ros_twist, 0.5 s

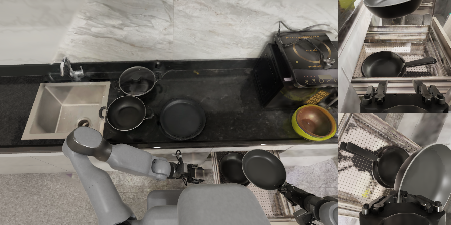R 165 -448 466, 42 13 -90, 79 44 43, 7. L 241 -124 380, -1 -77 -64, -100 0 1, 51. Camera 74 54 1447, 46 0 -89, -2 -100 -1

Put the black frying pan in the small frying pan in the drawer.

right_twist: {linear: {x: -0.002, y: 0.005, z: -0.049}, angular: {x: 0.01, y: 0.02, z: -0.02}}
right_gripper: {position: 0.000}
left_twist: {linear: {x: 0.000, y: 0.000, z: 0.000}, angular: {x: 0.00, y: 0.00, z: 0.00}}
left_gripper: {position: 0.052}
